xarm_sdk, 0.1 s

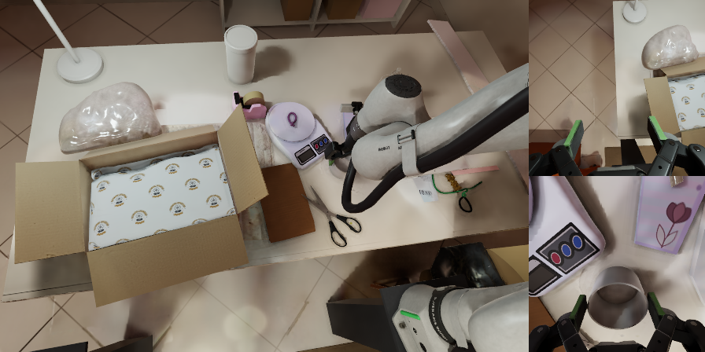R 437 -373 35, 0 0 -100, -9 -100 0, 87. L 352 541 412, 49 1 -87, 1 -100 0, 91. Camera 109 -14 809, 37 -13 -92, -16 -98 8
right.set_servo_cartesian([436.9, -373.4, 35.4, -179.8, 0.2, -5.2])
right.set_gripper_position(818)
left.set_servo_cartesian([352.3, 541.5, 411.8, -179.8, -29.1, 0.4])
left.set_gripper_position(849)

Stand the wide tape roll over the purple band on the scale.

right.set_servo_cartesian([434.6, -374.1, 35.4, -179.8, 0.2, -5.2])
right.set_gripper_position(436)
